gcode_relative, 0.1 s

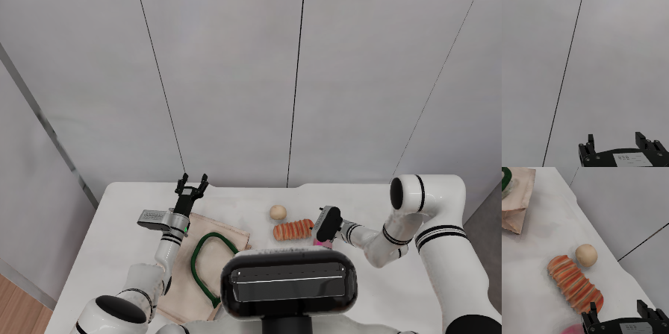R 476 -140 104, 66 33 -67, 73 -47 49, 63. L 548 256 219, 97 -20 17, -24 -94 24, 63. Camera -98 36 986, 67 4 -74, 3 -100 -3

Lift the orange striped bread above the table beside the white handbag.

T1 G91 G1 X-3.4 Y5.4 Z1.7 A-4.1 B1.3 C3.0 S63.0
